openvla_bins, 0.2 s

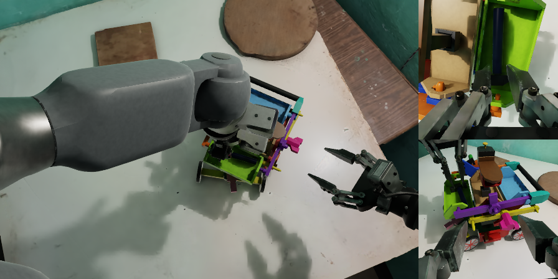R 216 47 744, -70 -37 61, 58 -80 17, 60. L 41 24 812, 12 31 94, -30 92 -27, 20. Camera 922, 0 -33 -94

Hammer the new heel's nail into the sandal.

128 128 128 128 128 128 174 128 129 132 128 128 128 54
